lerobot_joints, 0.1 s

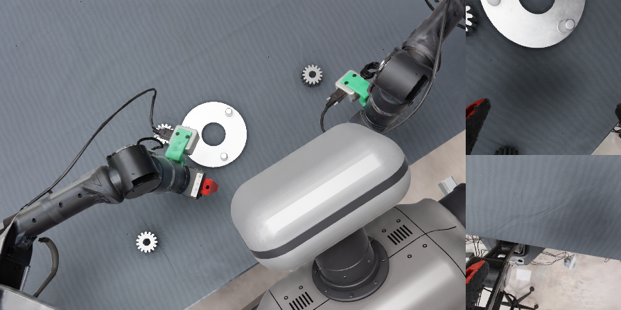R joints 32 126 -19 -6 -89 98, 181 -223 164, -10 5 -99, 15 -99 -6, 98. L joints -27 142 -48 12 75 -43, 293 104 113, -10 -27 -96, -77 -58 25, 99. Camera 146 103 1208, 13 -8 -99, -55 -83 0
{"right_j1.pos": 32.2, "right_j2.pos": 125.6, "right_j3.pos": -19.3, "right_j4.pos": -6.2, "right_j5.pos": -89.1, "right_j6.pos": 98.0, "right_grip.pos": 100, "left_j1.pos": -26.9, "left_j2.pos": 142.3, "left_j3.pos": -47.6, "left_j4.pos": 12.1, "left_j5.pos": 75.1, "left_j6.pos": -43.2, "left_grip.pos": 100}

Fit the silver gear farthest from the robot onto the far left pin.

{"right_j1.pos": 32.2, "right_j2.pos": 125.6, "right_j3.pos": -19.3, "right_j4.pos": -6.2, "right_j5.pos": -89.1, "right_j6.pos": 98.0, "right_grip.pos": 100, "left_j1.pos": -25.8, "left_j2.pos": 143.1, "left_j3.pos": -53.4, "left_j4.pos": 12.6, "left_j5.pos": 72.7, "left_j6.pos": -30.5, "left_grip.pos": 100}
